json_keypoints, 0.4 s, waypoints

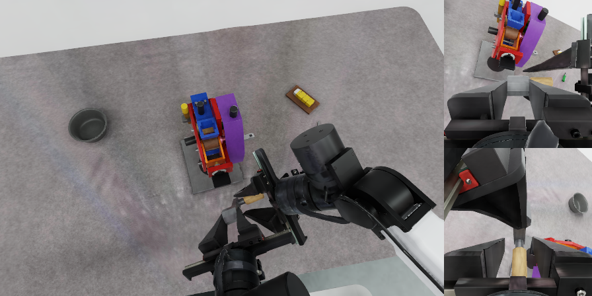R 261 -56 239, 14 67 -72, 84 31 45, 35. L 239 -29 262, 81 -11 -57, 14 -92 37, 25. Camera 162 1 748, 38 -6 -92, -16 -99 0
{"right": {"points": [244.1, -137.0, 326.1, 237.6, -64.4, 226.8, 284.0, -47.5, 251.4]}, "left": {"points": [141.4, -16.1, 330.4, 242.1, -49.8, 270.2, 236.0, -8.2, 253.6]}}

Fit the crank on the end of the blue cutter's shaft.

{"right": {"points": [246.6, -130.5, 318.6, 239.7, -57.9, 219.2, 287.0, -40.8, 244.3]}, "left": {"points": [141.3, -16.1, 330.2, 240.3, -38.3, 265.4, 237.6, -19.9, 258.1]}}
